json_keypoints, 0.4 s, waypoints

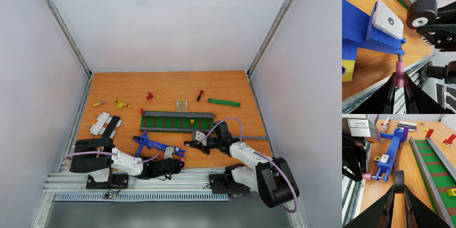R 175 -122 67, 16 81 -56, 99 -15 8, 16. L 77 -61 39, 33 -69 -64, -14 -71 69, 14. Camera -173 -9 944, 52 0 -85, 0 -100 0
{"right": {"points": [155.6, -218.8, 134.6, 157.5, -119.0, 65.6, 192.8, -124.2, 68.4]}, "left": {"points": [37.3, 22.3, 115.3, 75.0, -72.7, 50.3, 79.7, -49.0, 27.0]}}

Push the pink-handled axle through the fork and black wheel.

{"right": {"points": [143.2, -243.7, 118.2, 148.3, -152.4, 39.8, 168.1, -155.6, 40.0]}, "left": {"points": [46.1, 24.1, 112.8, 91.4, -62.7, 42.7, 93.8, -48.2, 29.1]}}
